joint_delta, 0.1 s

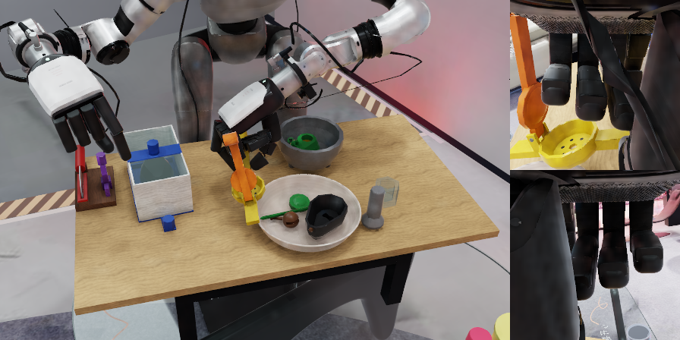R joints -25 -49 -75 18 3 -67 69, 209 -294 360, 16 39 -91, 91 31 29, 45, tips 6 84 207, -10 179 199, -14 78 131, -32 79 122, -51 87 115. L joints -91 51 -82 -29 61 7 -18, 163 -70 244, -12 9 -99, 11 99 8, 15, tips -57 -100 196, -69 -160 185, -50 -79 119, -66 -78 108, -83 -83 96. Camera 949 -281 874, -76 22 -62, 28 96 0

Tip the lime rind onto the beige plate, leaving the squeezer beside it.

R500500500500500500500509t500500500i500499500m500500500 L604425483577595607600485t500501500i500500500m500500500r500500500
